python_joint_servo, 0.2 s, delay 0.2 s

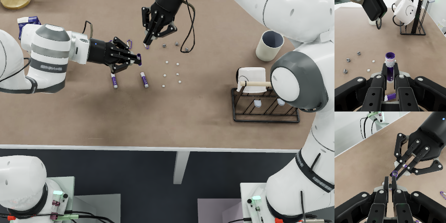R joints 13 23 18 -88 36 94 -117, 444 35 209, -54 46 -70, 64 77 1, 7. L joints 3 -6 -25 -145 -91 120 135, 422 76 133, 6 -91 -41, -100 -6 0, 12. Camera -146 -27 998, 40 0 -91, 2 -100 1
right.servo_j([0.225, 0.405, 0.313, -1.539, 0.627, 1.637, -2.034])
right.gripper.move(0.007)
left.servo_j([0.061, -0.102, -0.442, -2.530, -1.595, 2.091, 2.350])
left.gripper.move(0.012)

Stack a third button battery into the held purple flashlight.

right.servo_j([0.247, 0.413, 0.335, -1.563, 0.689, 1.669, -2.002])
right.gripper.move(0.000)
left.gripper.move(0.000)
